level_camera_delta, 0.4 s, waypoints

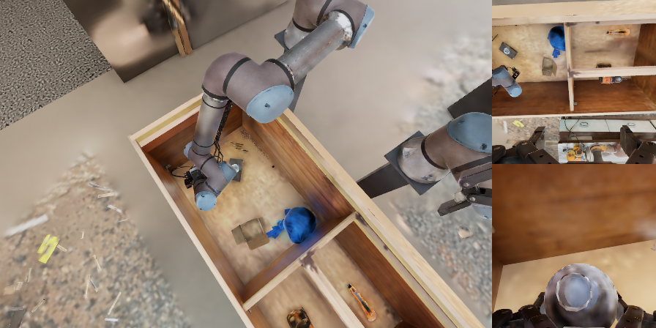R -229 1118 343, -26 76 59, 91 0 41, 78. L 295 335 8, -39 89 -26, 55 0 -83, 88. Camera 1145, 0 94 33, 100 0 0

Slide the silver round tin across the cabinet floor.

R516488494500500500460
